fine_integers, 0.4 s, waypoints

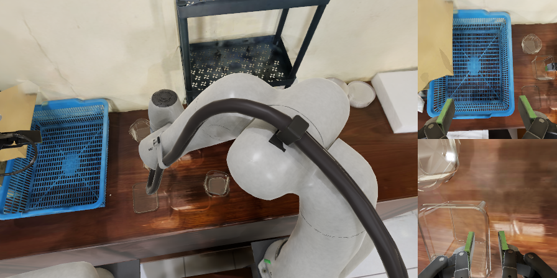R 423 52 48, -1 14 -99, 3 -99 -14, 38. L 348 360 384, 46 -1 -89, 1 -100 2, 91. Camera -15 -50 978, 45 -7 -89, -14 -99 0
42277,5153,4845,-30005,-530,88,3821,34819,35980,38356,30327,243,7446,9080

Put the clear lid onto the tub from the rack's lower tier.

38791,6245,10051,-30014,-557,206,4164,34820,35980,38360,30326,243,7447,9080
